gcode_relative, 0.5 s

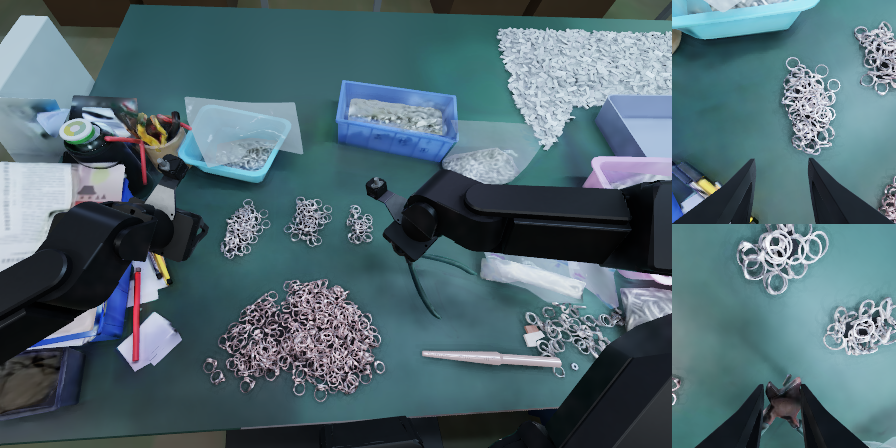R 478 -127 74, 6 2 -100, 64 -77 3, 26. L 524 237 105, 47 -22 -85, -42 -91 0, 37. Base. Camera 264 46 583, 46 -9 -88, -9 -99 6

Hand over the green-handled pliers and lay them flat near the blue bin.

T1 G91 G1 X45.0 Y30.5 Z1.6 A1.0 B-1.0 C-14.6 S0.0
T2 G91 G1 X0.9 Y-46.7 Z5.2 A-0.2 B-3.0 C0.3 S38.3
M100 (base) 0.0 0.0 0.1
